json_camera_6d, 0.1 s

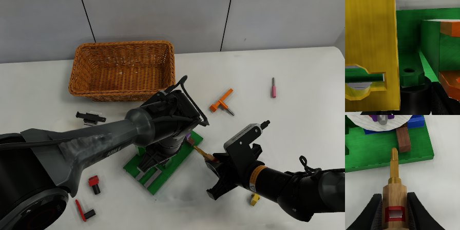R 100 111 658, -54 -13 83, 73 -57 39, 20. L -24 89 658, -14 41 90, 65 -65 40, 31. Camera 684, 0 -52 -85
{"right": {"position": [0.100, 0.111, 0.658], "rotation": [-0.420, -0.815, -0.400, 0.726, -0.566, 0.391], "gripper": 0.020}, "left": {"position": [-0.024, 0.089, 0.658], "rotation": [-0.744, -0.645, 0.174, 0.653, -0.646, 0.396], "gripper": 0.031}}

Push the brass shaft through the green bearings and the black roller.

{"right": {"position": [0.080, 0.129, 0.645], "rotation": [-0.352, -0.827, -0.439, 0.687, -0.547, 0.479], "gripper": 0.000}, "left": {"position": [-0.024, 0.089, 0.658], "rotation": [-0.744, -0.645, 0.174, 0.653, -0.646, 0.396], "gripper": 0.000}}
